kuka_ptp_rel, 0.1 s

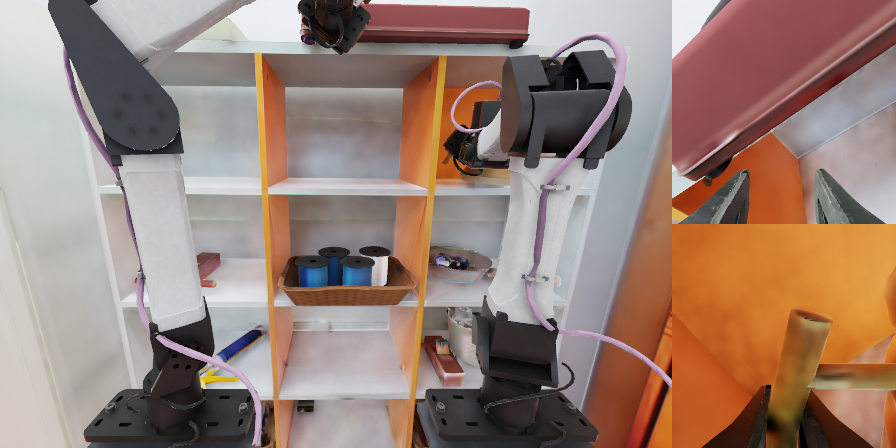R joints -15 88 67 26 -10 38, 489 -326 704, 99 -10 10, -2 -80 -60, 13. L joints -60 88 126 -45 -60 31, 290 15 890, 100 1 -6, -3 -80 -61, 33. Camera -299 13 676, 97 -1 -24, -1 -100 1

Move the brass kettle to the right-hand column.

R: PTP_REL {A1 0.11, A2 0.29, A3 -0.34, A4 -1.55, A5 0.21, A6 0.21}
R: GRIP(0.0)
L: GRIP(33.5)
